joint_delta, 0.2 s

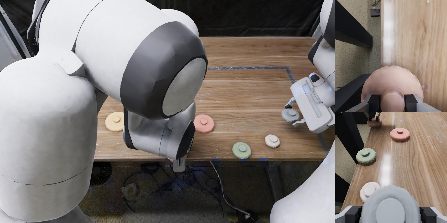R joints 7 23 -36 -134 52 120 -114, 411 -397 105, 0 57 -82, 100 0 0, 62. L joints -49 23 7 -152 -25 174 -63, 317 13 29, 0 0 -100, 100 0 0, 26. Camera -98 54 781, 62 -1 -79, -2 -100 0

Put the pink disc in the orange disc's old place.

R500500500500500500500459 L510505493508497499507474
